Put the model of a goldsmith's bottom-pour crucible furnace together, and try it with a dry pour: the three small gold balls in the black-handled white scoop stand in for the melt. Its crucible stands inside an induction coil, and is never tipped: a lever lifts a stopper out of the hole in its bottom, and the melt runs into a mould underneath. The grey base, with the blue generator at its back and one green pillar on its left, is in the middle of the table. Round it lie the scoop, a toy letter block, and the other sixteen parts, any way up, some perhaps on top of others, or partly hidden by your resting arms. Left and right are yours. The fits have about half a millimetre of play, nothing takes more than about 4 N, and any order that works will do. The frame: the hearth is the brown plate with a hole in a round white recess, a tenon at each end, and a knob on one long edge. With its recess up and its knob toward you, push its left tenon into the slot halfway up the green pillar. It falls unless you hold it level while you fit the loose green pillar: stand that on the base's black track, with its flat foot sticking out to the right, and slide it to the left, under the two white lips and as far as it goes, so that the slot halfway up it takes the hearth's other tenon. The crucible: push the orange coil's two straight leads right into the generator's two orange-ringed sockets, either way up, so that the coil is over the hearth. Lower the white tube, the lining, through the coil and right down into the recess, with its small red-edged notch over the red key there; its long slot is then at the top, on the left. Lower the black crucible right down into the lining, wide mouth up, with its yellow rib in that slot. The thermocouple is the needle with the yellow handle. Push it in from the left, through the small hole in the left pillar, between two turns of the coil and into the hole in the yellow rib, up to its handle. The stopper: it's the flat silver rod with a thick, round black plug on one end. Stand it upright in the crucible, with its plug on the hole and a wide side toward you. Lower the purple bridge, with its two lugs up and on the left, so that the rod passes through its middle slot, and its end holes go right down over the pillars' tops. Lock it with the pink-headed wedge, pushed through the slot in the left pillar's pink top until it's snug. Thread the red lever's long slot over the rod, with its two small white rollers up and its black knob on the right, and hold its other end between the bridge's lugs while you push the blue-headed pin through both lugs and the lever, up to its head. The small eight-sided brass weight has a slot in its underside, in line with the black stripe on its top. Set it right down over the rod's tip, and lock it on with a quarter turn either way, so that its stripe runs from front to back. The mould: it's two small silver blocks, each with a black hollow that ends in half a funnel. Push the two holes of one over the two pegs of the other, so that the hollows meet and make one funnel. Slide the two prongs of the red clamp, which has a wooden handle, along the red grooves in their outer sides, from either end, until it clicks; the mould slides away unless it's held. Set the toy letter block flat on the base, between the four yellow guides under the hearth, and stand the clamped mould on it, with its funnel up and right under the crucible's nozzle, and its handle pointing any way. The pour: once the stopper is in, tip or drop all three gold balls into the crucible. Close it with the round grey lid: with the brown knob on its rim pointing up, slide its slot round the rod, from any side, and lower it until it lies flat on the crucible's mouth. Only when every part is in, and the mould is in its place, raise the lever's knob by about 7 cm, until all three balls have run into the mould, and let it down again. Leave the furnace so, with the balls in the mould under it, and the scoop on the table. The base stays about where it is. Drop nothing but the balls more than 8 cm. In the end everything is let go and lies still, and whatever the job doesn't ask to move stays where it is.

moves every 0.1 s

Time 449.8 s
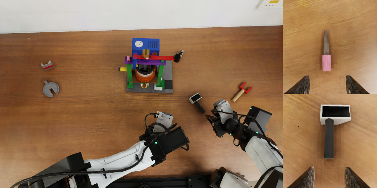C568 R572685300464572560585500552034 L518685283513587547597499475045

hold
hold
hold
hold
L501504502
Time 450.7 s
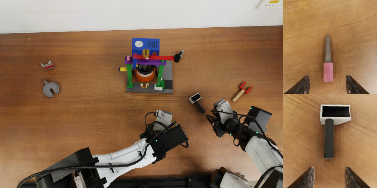C568 R572685300464572560585500552034 L518689286512587548597500477045

L501510505
L502508504
L502507503
L502508502
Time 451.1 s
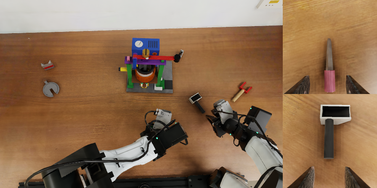C568 R572685300464572560585500552034 L518692288511587549597500477045

L502508502
L501507500
L501505500
L502502499
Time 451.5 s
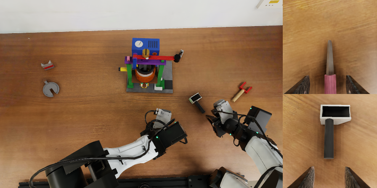C568 R572685300464572560585500552034 L518694288511587549597501477045

L502502498
L502501498
L502501498
L502501498
L502501498
L502500499499500499460
L502500499499500499460
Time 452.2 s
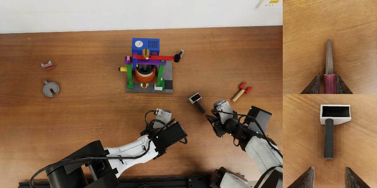C568 R572685300464572560585500552034 L518694288511587548597501477017

L501500500500500499478
L501499500500500499488
L500499500500500500488
L500500500500500500488
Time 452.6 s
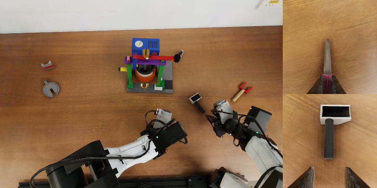C568 R572685300464572560585500552034 L519694288512587548597500476012

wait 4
R495494506500497500500 L499494500
R490488512500495500500 L499489500
R484480521501493500500 L500482501500499499490
R479477524500492501500 L502475503500498497490
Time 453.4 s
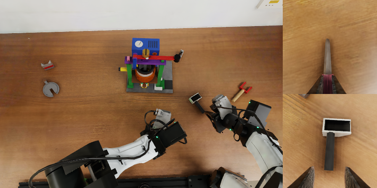C568 R569680305460571558582499557034 L517694287509588546597502477012

R477476525499492501500 L505469505501498494490
R484485517499495501500 L509470507502498493490
R482485515500496501500 L512470510501496488490
R477484514498495501500 L512473513500495486490
